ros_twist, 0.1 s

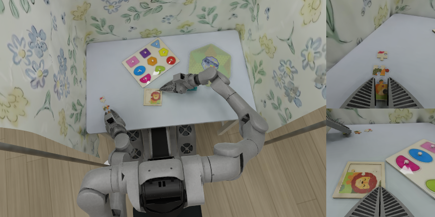R 495 -44 20, 10 78 -61, 99 -12 0, 0. L 378 276 24, 71 35 -61, 44 -90 0, 24. Camera -11 -11 1272, 29 -2 -96, -10 -99 -1

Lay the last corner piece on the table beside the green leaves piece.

right_twist: {linear: {x: 0.000, y: 0.000, z: 0.000}, angular: {x: 0.00, y: 0.00, z: 0.00}}
right_gripper: {position: 0.000}
left_twist: {linear: {x: 0.000, y: 0.000, z: 0.000}, angular: {x: 0.00, y: 0.00, z: 0.00}}
left_gripper: {position: 0.020}
